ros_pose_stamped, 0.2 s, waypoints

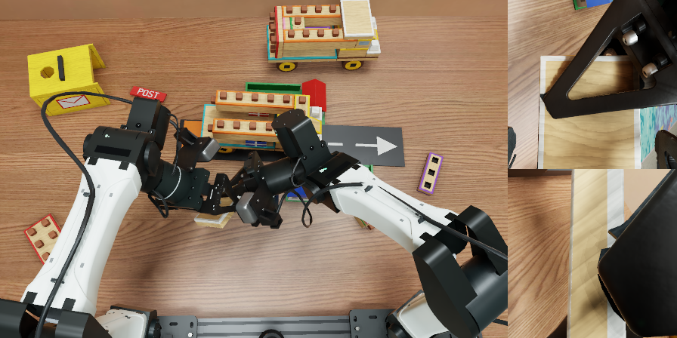R 235 89 159, -19 90 -38, 58 42 70, 15. L 217 101 187, -11 -62 -78, -25 -74 62, 93. Camera 18 44 908, 34 -2 -94, -3 -100 1
right_pose: {position: {x: 0.2354, y: 0.0891, z: 0.1593}, orientation: {x: -0.205, y: -0.805, z: -0.499, w: 0.247}}
right_gripper: {position: 0.0152}
left_pose: {position: {x: 0.2172, y: 0.1006, z: 0.1869}, orientation: {x: 0.933, y: -0.136, z: -0.008, w: 0.334}}
left_gripper: {position: 0.0930}

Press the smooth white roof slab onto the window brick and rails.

right_gripper: {position: 0.0000}
left_pose: {position: {x: 0.2171, y: 0.0958, z: 0.1832}, orientation: {x: 0.933, y: -0.131, z: -0.008, w: 0.335}}
left_gripper: {position: 0.0933}
